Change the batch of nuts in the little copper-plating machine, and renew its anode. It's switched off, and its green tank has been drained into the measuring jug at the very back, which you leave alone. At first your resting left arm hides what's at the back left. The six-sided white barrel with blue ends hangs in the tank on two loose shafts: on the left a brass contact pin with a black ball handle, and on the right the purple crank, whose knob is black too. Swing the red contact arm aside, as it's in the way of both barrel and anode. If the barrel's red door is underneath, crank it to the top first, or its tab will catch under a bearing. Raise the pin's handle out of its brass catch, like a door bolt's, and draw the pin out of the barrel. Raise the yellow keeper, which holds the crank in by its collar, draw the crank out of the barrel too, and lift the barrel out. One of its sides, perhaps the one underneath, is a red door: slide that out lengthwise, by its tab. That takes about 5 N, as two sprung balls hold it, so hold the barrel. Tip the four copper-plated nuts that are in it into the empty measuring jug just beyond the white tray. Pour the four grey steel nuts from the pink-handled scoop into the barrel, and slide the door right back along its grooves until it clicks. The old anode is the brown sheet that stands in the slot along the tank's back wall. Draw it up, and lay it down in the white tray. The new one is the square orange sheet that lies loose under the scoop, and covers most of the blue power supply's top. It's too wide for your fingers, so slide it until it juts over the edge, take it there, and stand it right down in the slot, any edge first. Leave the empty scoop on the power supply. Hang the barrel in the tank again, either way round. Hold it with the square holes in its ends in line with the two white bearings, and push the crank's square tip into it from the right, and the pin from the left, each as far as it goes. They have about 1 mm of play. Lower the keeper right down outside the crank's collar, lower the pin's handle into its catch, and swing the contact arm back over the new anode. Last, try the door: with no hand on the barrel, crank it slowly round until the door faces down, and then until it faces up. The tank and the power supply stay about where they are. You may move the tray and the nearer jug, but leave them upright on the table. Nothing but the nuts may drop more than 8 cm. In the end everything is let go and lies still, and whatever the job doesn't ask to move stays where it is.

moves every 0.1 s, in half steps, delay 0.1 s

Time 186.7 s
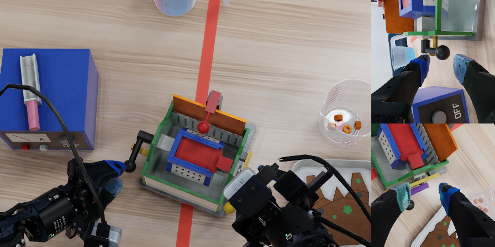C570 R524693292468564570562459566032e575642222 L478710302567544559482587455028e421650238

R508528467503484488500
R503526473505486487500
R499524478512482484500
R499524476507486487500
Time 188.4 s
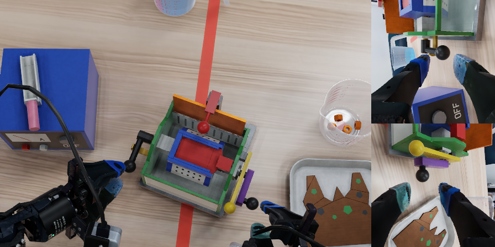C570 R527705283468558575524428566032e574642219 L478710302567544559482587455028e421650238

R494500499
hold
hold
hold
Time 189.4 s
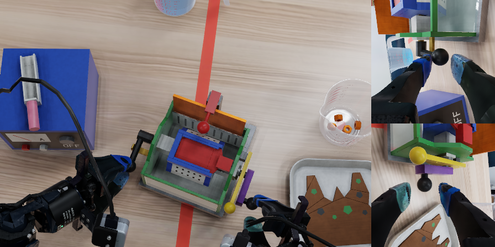C570 R524709288467558575524429566032e572646222 L480713306567545560481587455020e424653241

R497506506500500500484 L522496495496504498500
R500502500500500500491 L519498494
L517498494
R502492500 L517498494
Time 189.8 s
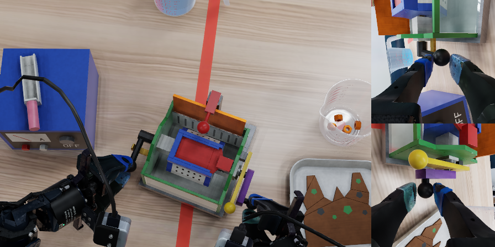C570 R524710288467558574524429566019e571647223 L481713306566546559480587454020e424653241

R502482500 L515498494
R504478500 L515498494
R502476502 L515498494
R505474505 L516498496
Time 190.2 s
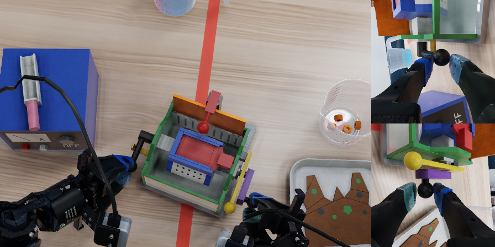C570 R524707289466558574524429566019e572646223 L481713306566546559480587454020e424653241

R507472511 L514498496
R508476513 L514498496
R510480513 L514498496
R512482517 L514498496
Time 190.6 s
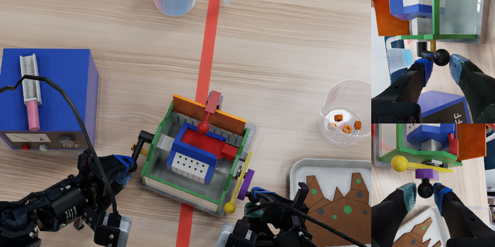C570 R524703290466558574524430567019e574644223 L481713306566547559480587454020e424653241

R513482521 L514498496
R513486523 L514498496
R515488524 L514498496
R513490527 L514498496
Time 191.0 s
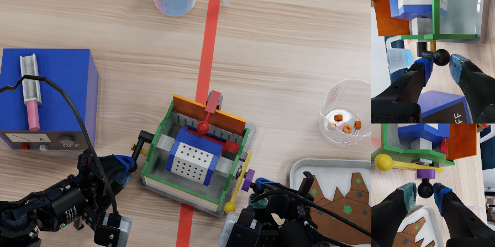C570 R526701293466558574524430567019e574643224 L481713306566547559480587454020e424653241

R511492527 L514498496
R509494527 L514498496
R511496527 L514500496
R511500527 L514498496
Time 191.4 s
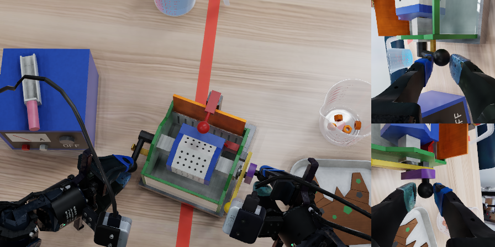C570 R527700297466558574523429567019e574644226 L481713306566547559480587454020e424653241

R511504525 L514498496
R509508523 L514498496
R508512519 L514498496
R506514517 L514498496
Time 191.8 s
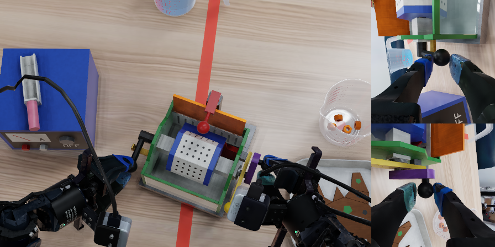C570 R529702301466558574524429566019e573645228 L481713306566547559480587454020e424653241

R506516515 L514498496
R506518513 L514498496
R506518513 L514498496
R505518511 L514498496
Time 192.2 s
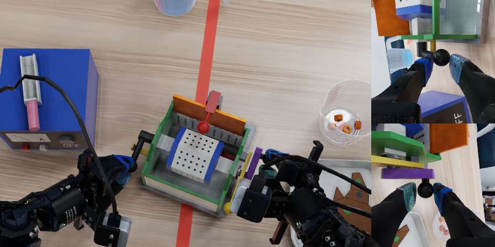C570 R530705304466558574524429566019e571647230 L481713306566547559480587454020e424653241

R505516507 L514498496
R502514504 L514498496
R502514502 L514498496
R502514502 L514498496
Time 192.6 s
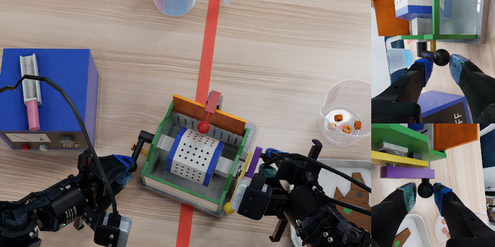C570 R530708305466558574524429566019e570648231 L481713306566547559480587454020e424653241

R502516502 L514498496
R502510500 L514498496
R502504500 L514498496
L514498496
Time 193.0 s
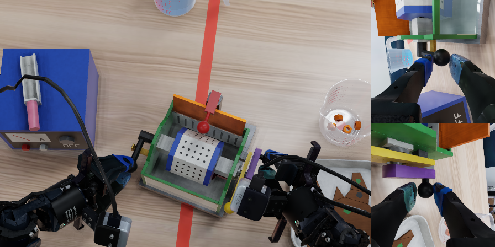C570 R530710305466558574524429566019e569649231 L481713306566547559480587454020e424653241

L514498496
L514498496
L514498496
L514498496
L514498496
L514498496
L514498496
L514498496
L514498496
L514498496
L514498496
R502492500 L514498496
R504482498 L514498496
R503478496 L514498496
R502476496 L514498496
